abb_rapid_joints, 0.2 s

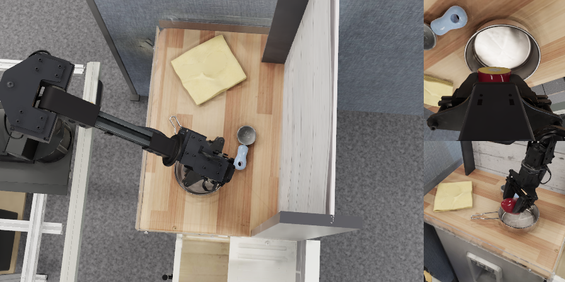R joints -10 17 17 13 71 16, 287 -24 62, -22 24 -95, -56 -83 -8, 40. Camera 325 -188 959, -2 22 -98, 100 8 0
MoveAbsJ [-10.1,17.4,16.8,13.4,71.1,16.3], vmax, fine, tool0;
g_MoveTo 39.8;

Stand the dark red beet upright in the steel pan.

MoveAbsJ [-13.8,21.7,13.8,18.0,75.8,18.1], vmax, fine, tool0;
g_MoveTo 27.1;
